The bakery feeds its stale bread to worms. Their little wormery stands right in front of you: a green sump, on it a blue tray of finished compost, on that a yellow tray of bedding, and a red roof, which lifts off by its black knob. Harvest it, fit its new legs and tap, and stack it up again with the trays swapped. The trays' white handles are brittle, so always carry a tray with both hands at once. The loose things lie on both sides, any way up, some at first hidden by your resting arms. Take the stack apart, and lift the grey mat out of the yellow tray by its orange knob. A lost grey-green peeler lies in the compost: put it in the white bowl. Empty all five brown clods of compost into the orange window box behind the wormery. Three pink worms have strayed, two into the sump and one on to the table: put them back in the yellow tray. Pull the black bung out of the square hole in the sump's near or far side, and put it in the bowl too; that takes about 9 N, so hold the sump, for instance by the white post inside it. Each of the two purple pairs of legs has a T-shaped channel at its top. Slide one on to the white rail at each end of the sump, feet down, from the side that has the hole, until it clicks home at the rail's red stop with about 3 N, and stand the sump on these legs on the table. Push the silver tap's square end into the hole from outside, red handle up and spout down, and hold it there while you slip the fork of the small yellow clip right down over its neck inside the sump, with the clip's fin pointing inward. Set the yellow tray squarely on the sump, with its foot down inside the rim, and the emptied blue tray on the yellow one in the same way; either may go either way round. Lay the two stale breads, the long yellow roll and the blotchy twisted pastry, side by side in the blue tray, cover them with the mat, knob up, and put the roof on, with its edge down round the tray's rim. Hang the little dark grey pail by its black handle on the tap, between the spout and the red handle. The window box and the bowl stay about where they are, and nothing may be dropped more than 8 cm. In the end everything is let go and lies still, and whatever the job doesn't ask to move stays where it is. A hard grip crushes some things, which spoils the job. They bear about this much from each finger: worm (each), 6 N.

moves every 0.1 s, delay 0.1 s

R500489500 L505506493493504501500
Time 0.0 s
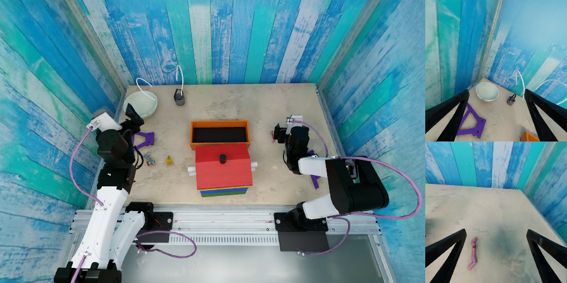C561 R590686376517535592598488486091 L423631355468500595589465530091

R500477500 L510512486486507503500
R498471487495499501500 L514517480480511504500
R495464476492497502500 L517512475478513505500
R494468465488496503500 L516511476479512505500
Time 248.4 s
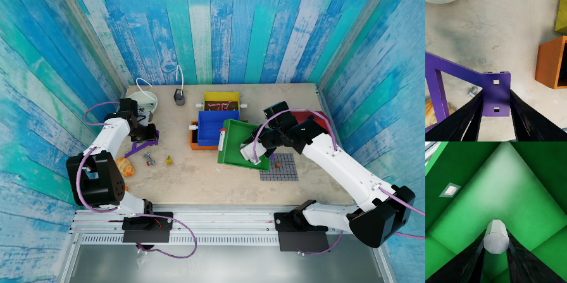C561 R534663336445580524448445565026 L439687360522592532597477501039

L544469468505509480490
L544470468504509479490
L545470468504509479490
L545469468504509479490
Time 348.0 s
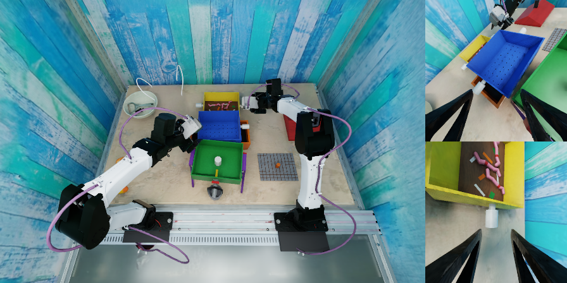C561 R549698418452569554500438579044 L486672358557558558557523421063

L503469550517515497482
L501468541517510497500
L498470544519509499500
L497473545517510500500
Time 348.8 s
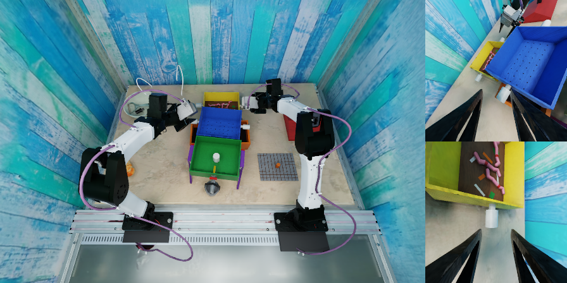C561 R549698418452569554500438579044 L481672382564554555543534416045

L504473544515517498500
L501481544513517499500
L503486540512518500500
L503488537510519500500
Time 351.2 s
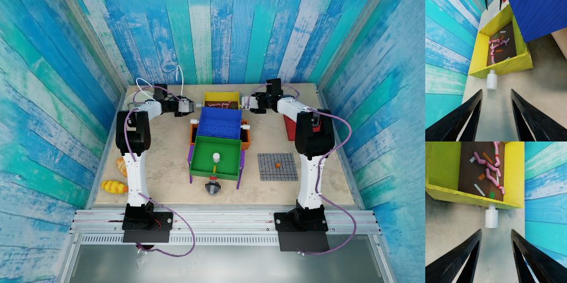C561 R549698418452569554500438579044 L478700415579550537501559419045

L512486506505504495500
L512485505505504495500
L512486504504504495500
L512486504504504495500
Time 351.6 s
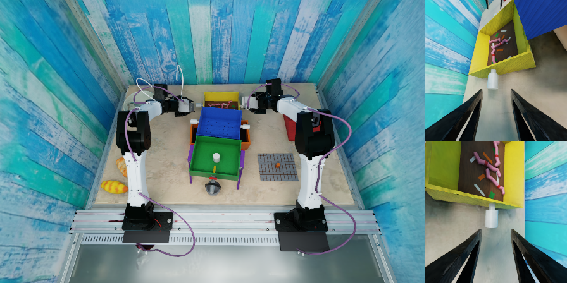C561 R549698418452569554500438579044 L478699416579549538501560420045

L512488503503504495500
L510491501502503496500
L506495499500502497500
L502499499
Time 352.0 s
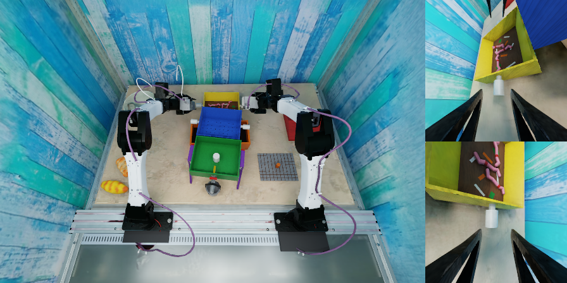C561 R549698418452569554500438579044 L481696417582544536500563422045

hold
hold
hold
hold
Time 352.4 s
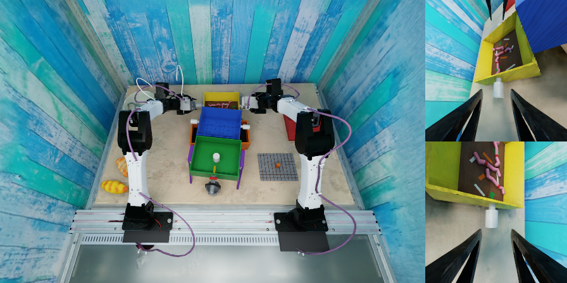C561 R549698418452569554500438579044 L481696417582544536501562422045

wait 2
R496506502499501500500 L502506504
R492510503 L505511507500501501500
R490513504499502501500 L505514509
R491512503 L506514507499502501500
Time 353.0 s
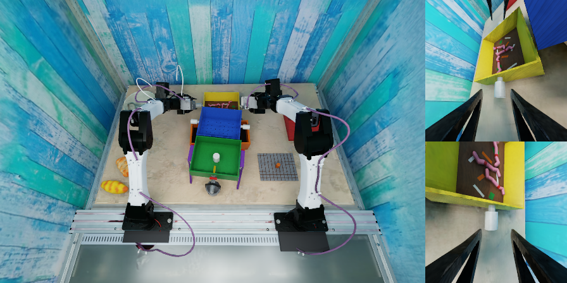C561 R547700418452569554501439579044 L482698419583544536501563422045

R494509503 L507511503
R496507504 L507508502500502501500
R496507504501502500500 L507508500
R494509503 L507510501499503501500
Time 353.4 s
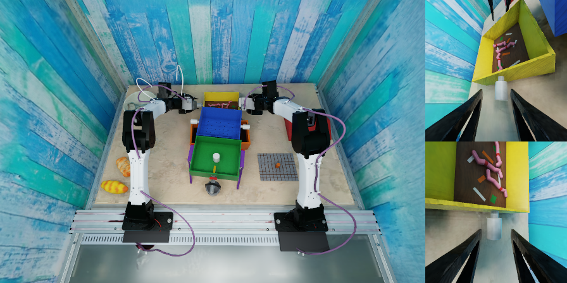C561 R545702419452569555503439579044 L483700421583543535500563422045

R495508501 L505509500
R496509500 L504508499498502501500
R497510500 L505509496497502501500
R498510499 L504507495498502501500
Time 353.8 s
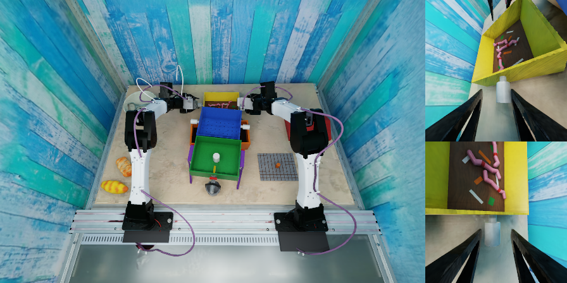C561 R544703420452567556504438578044 L484702423583543535500564423045

R498509498 L504507494498502501500
R499507497 L503506494498502501500
R499507497 L503506494498502501500
R499507497 L503505494498502501500
R499507497 L503506494498502501500
R499507497 L502505494498502501500
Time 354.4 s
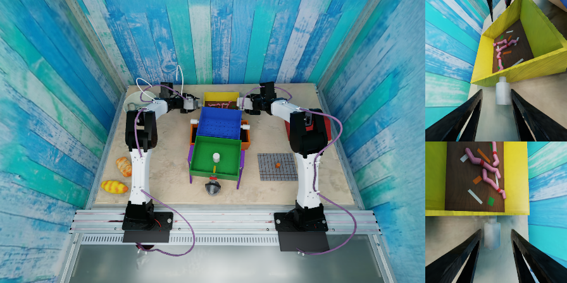C561 R544703421452567556505438578044 L485702423583543535499563423045

R499506497 L501504495
R499506497 L500503497
R500505497
R500504497
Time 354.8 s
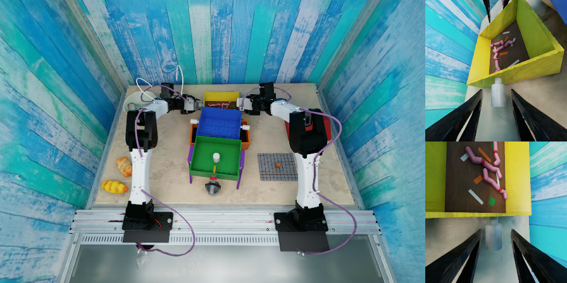C561 R543704421453568556505438579044 L485703422583544533498562422045

R501502498
R501502498
R501502498
R501502498
R501502498
R501502498
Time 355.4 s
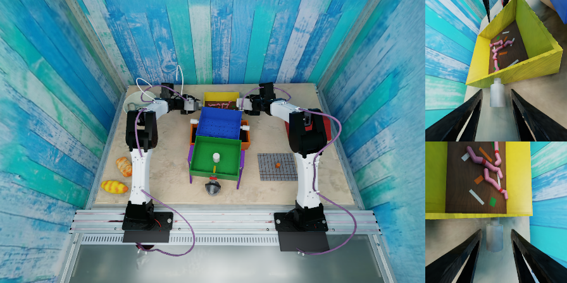C561 R543704421453568556504438578044 L485703422583544533497562422045

R500501498
R500502498
R500502498
R500502498
R500502498
R501501498
R500502498
R500501498
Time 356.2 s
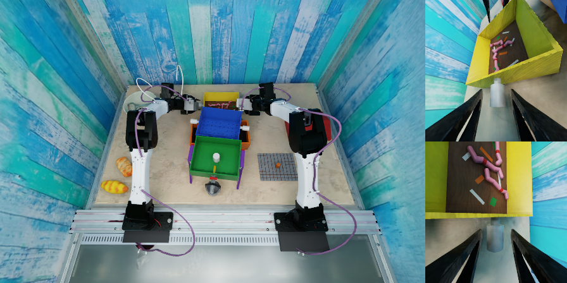C561 R543704420453568556503438578044 L485703422583544533497562422045

R500501499499501500460 L500499501500500500460
R500501499499501500460 L500499501500500500460
R500501499499501500477 L500500500500500500477
R500500499499501500478 L500499501500500500479
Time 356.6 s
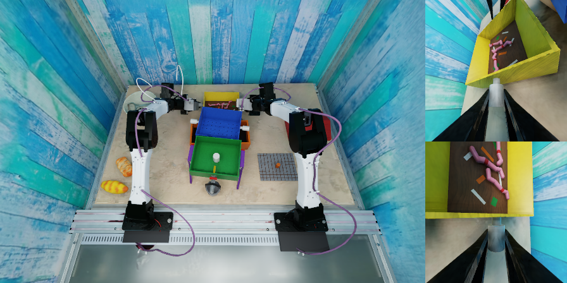C561 R543705420453568556504438579023 L485704422584544532497562422022

R500500499499501500478 L500499500500500500479
L500499500500500500479
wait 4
R500498500 L500497500
R500495500 L500495500
R500492500 L500491500
R500488499 L500488500
R500473499 L500473500
R500458499 L500459499
R500440499 L500440499
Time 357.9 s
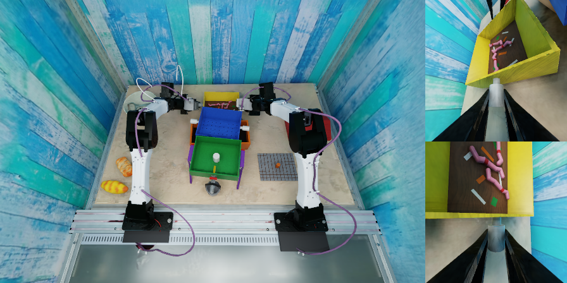C561 R543704420453570554504441580023 L485703421583546531497560420022

R500422500 L500423500503499500490
R500426503506499501490 L500425503507499500490
R500414505509499501490 L499412504510498500490
R500424506511499501490 L499422505512498500490
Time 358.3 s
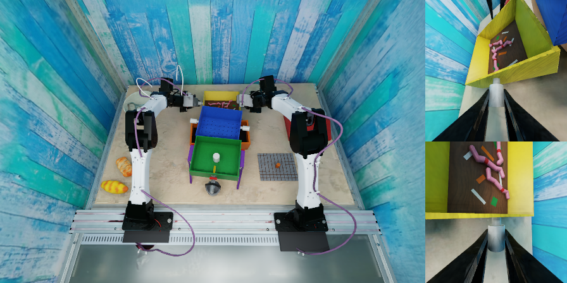C561 R543697418454575548504447585023 L485696420584548527497553415022

R500413507511499501490 L499411505512498500490
R500423507512499501490 L499421505513498500490
R500432507512499501490 L499430505513498500490
R500427501511499502490 L499424499512498500490
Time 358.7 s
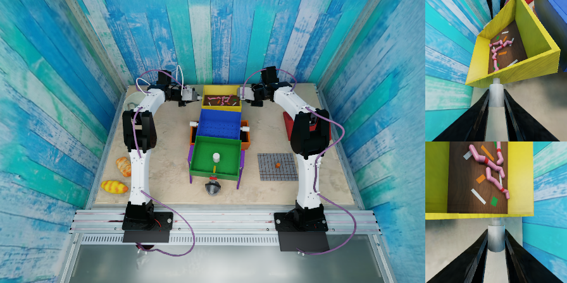C561 R543686419454574549503446584023 L485686420584547528497554416022

R500417497510499502490 L499414495511498500490
R500421498511499502490 L499418496511498501490
R500430500512499502490 L499427498513498501490
R500433486511499502490 L499430484512498501490
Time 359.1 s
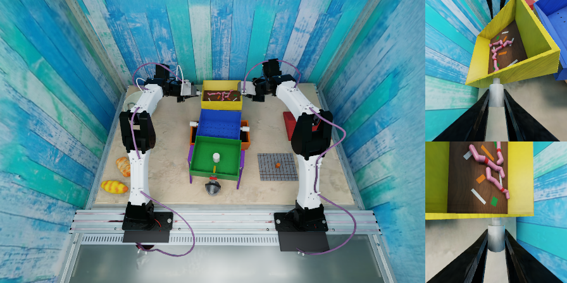C561 R543678418454574549503447584023 L485677419584547528497554416022

R499432473509498502490 L498430470510498500490
R499436461509498502490 L498434459510498500490
R499440457511499502490 L499438455512498500490
R501450463512499502490 L500449461512498500490
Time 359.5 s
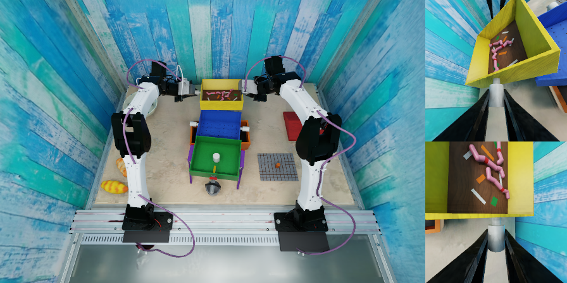C561 R543668406454575547503448586023 L485667407583549527497552415022

R500459468513499501490 L500458465513498500490
R499464471513498501490 L499464467514498500490
R498467473513498501490 L498466469514498499490
R497464471515498502490 L498464468515498499490
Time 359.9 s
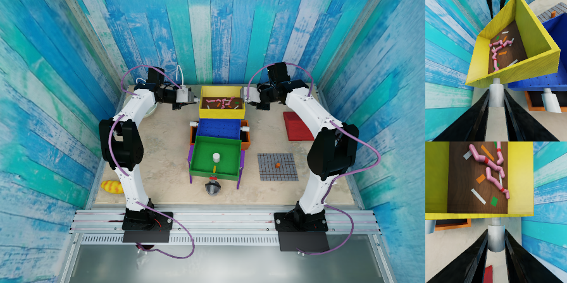C561 R543667392453577544503451587023 L484666393583550525497549413022

R498463471516498502490 L499463468517498499490
R498464473516498502490 L499465470516498499490
R498465472515498501490 L499466469516497499490
R498467471515498501490 L499468468516497499490
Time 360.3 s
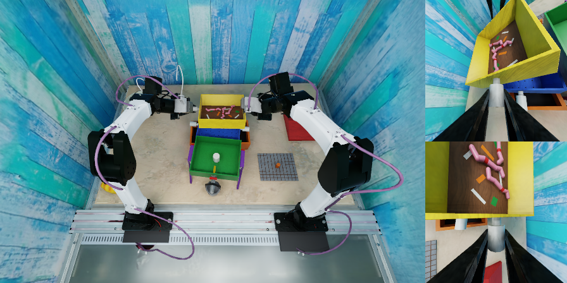C561 R542665379453576546503450586023 L484664381583549526497551414022

R498470472514498501490 L499471469514497499490
R498471471514498502490 L500471468514498499490
R498472470513498502490 L500473467514498499490
R498475471513498501490 L500476468513498499490
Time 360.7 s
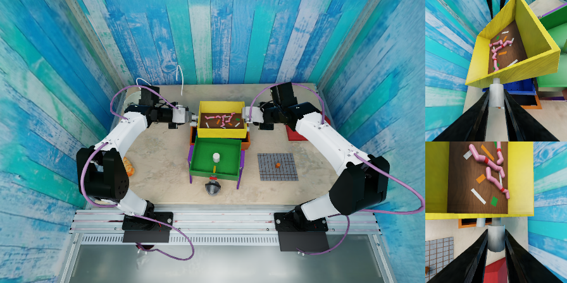C561 R542664366453575547503448586023 L484663368583549527497552415022

R498475470512498501490 L499477466513498499490
R498476468512498501490 L500478465513498499490
R498478469511498501490 L500481467512498499490
R499481466510498502490 L501483465511498498490
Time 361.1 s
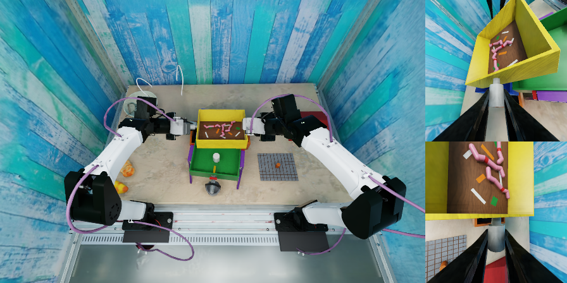C561 R541663354453574548502446584023 L483661355582549530498554416022

R499483464509498502490 L502486463510498498490
R499486466508498501490 L501488465509498498490
R499487466508499501490 L501489464509498498490
R499489466507499502490 L501492464508499499490
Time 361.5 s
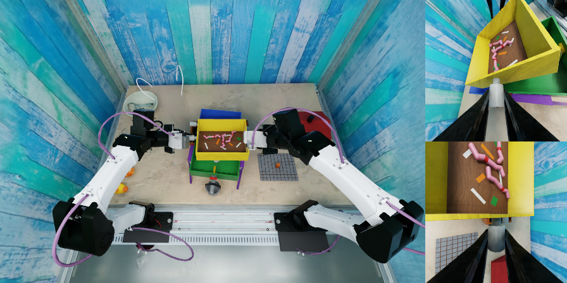C561 R541662343454573551502443582023 L483660343582548531499557418022

R498493465506498502490 L500496464507499499490
R498494469505498503490 L500496468506499499490
R498494476505498502490 L500497475506499499490
R498494481505498502490 L501497480506499498490
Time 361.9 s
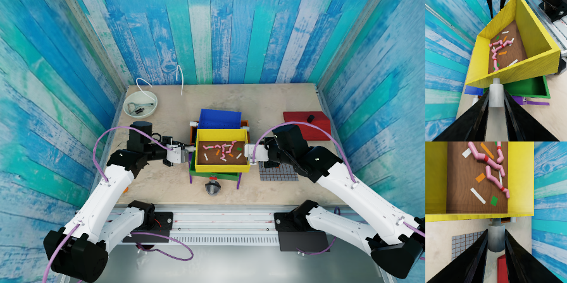C561 R541663331453572551502443582023 L483662331582548532499557418022

R498493485505498502490 L501497484506499498490
R498493488505498502490 L501496487506499498490
R498491493505498503490 L501494493507499498490
R498493498506498503490 L501496497507499498490
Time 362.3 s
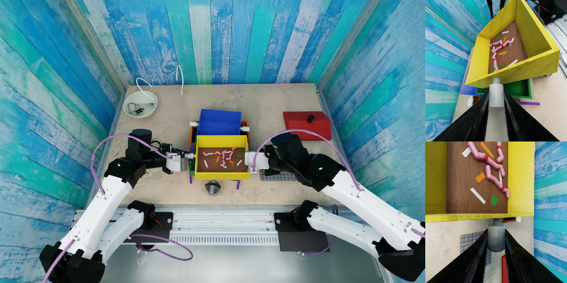C561 R541664326454573551501443582023 L483663326582548532499556417022

R498495501506498503490 L501499500507499498490
R497496502506498503490 L501499502507499498490
R497498502505498503490 L501502502507499498490
R497500502505498503490 L501504502506499498490
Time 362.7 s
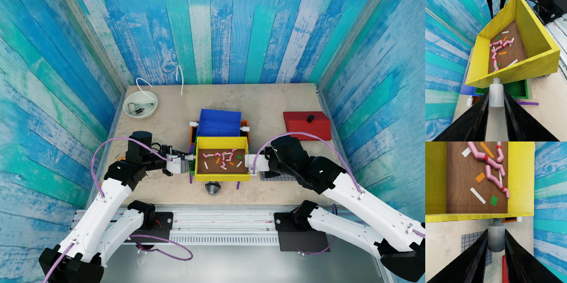C561 R541665326454572552501442581023 L483663326582548532499558418022

R497500502504498503490 L501503502505499498490
R497499502503498503490 L500502502504499498490
R497498502502498503490 L500502502503499499490
R497497501502497503490 L500502501503499499490
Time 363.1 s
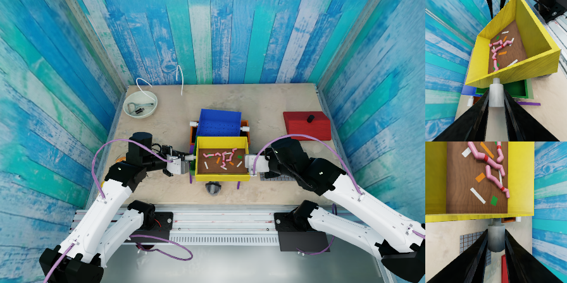C561 R542666326454571553502441580023 L483664326582547533499559419022

R497497501503497503490 L500502501503499498490
R497496501503498503490 L500501501503499498490
R496497501502497503490 L500501501503499499490
R497497501501498503490
R497497501501498503490
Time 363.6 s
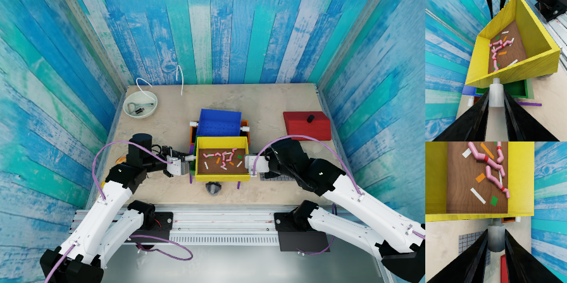C561 R542666326454570554501439580023 L483665326582545534500561421022

R496497500500498503490
R496497499500498503490
R496497499500498503490
R496497499500498503490
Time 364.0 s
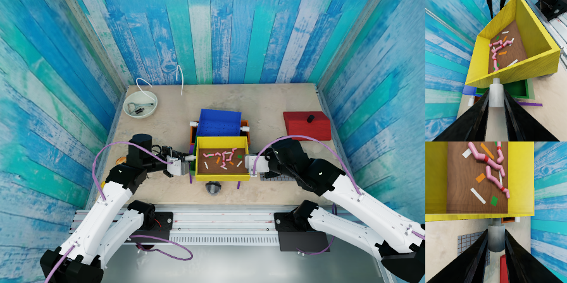C561 R542666327453570554500439579023 L483665326582545535500561421022

R496497498
R496499498 L500500501
R496501498 L500502501
R497502499 L500504501
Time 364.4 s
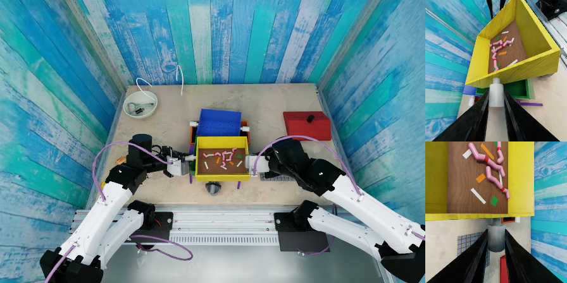C561 R542666327453569554501439579023 L483665326582545535500562421022

R497504499 L500505501
R497506499 L500507500
R496508499 L500508501
R497509499 L500510501
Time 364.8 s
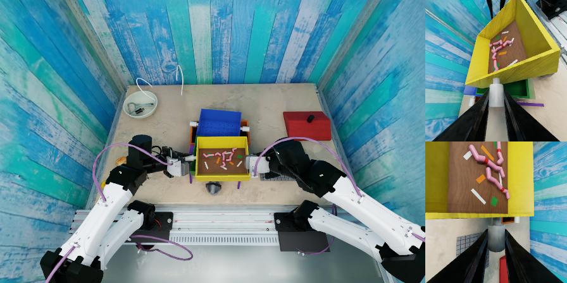C561 R542666326451568555501437578023 L483665326582544536500563422022

R497511500 L500512501
R498511500 L500512501
R498511500497501500490 L500512501
R498511499496501500490 L500512500497500501490
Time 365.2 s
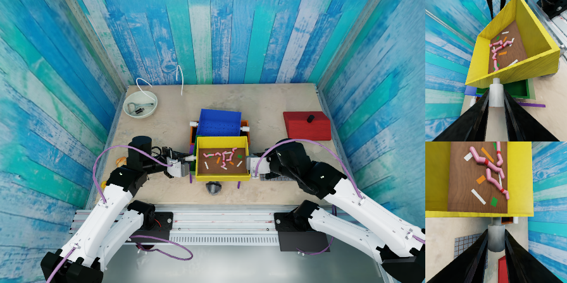C561 R542666326450566556500436577023 L483665326583543537501565424022

R498511499496501500490 L499512500496499501490
R497511499496501500490 L499512500496499501490
R497511499496501500490 L499512500496499501490
R497512499496501500490 L499512500496500501490
R497511499496501500490 L499512500496500501490
R497511499496501500490 L499512500496499501490
R497506499496501500490 L500506500496500501490
R498500499496501500490 L499501500496500501490
R498494499496501500490 L499495500496499501490
R498489499496501500490 L499489500496500501490
R498485499496501500490 L499485500496500501490
R498482499 L499481500
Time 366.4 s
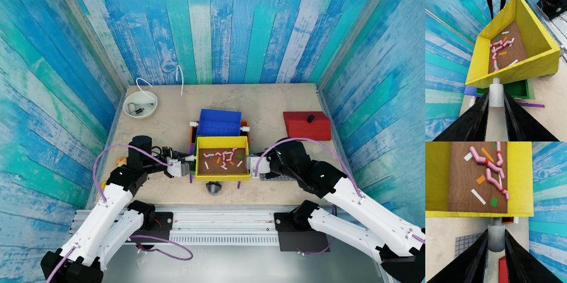C561 R542666326451568554500438579023 L483665326582544535500562421022

R498485500 L500484500
R498489501 L500489501
R498491502 L500492503
R498494502 L500496503
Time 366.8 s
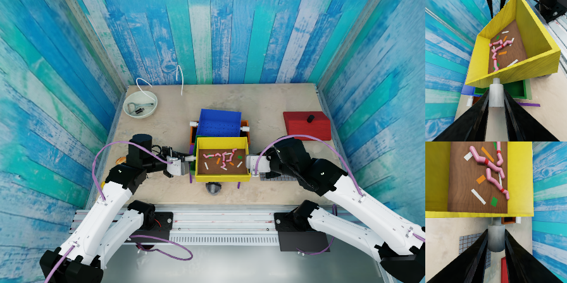C561 R542665326451570552500440580023 L483665325582546534500560420022

R498497502 L500499503
R498498502 L500499503
R498498503 L500499503
R498498502 L500499503
R498498502 L500499503
R498498502 L500499503
R498498502 L500499503
R498498502 L500498503
R498498502 L500499503
R498498502 L500498502
R498500502 L500500503
R498501502 L500502503
R498503502 L500503502
R498504502 L500505502
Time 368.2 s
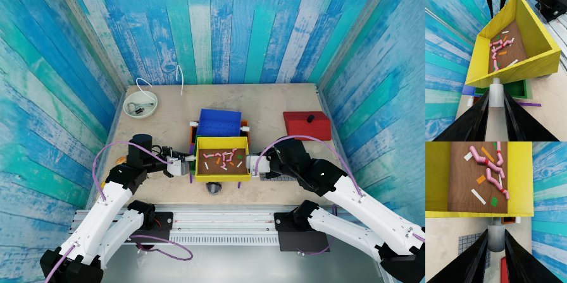C561 R542666326451569553501439580023 L483665326582545535500561421022

R498505501 L500506501
R498506501 L500508501
R498509501 L499510501
R498512501 L499512501
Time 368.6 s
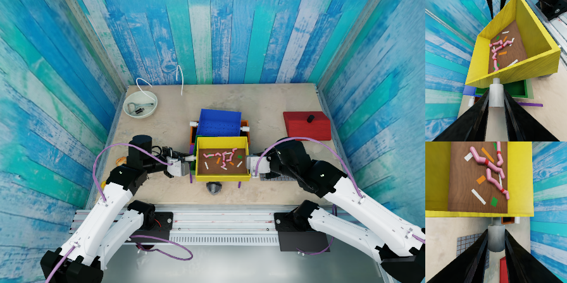C561 R542666326450568554500438578023 L483665326583544536500563422022

R498511500 L500512501
R498511501 L500512501
R497511501 L499512501
R497511501498502499490 L499512501
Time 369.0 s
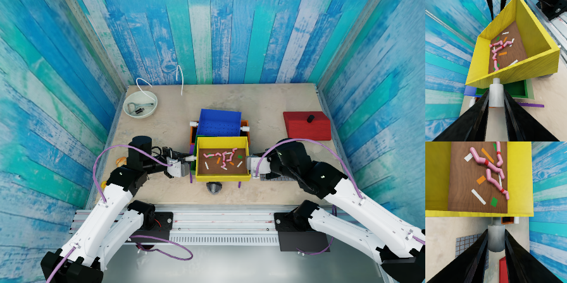C561 R542666326450567555501437578023 L483665326583543536501564423022

R497511501498502499490 L499512501
R497511501498502499490 L499512501
R497511501497502499490 L499512501497499501490
R497511501497502499490 L499512501497499501490
R497511500497502499490 L499512501497499501490
R497511500497502499490 L499512501497499502490
R497506500497502499490 L499506501497499502490
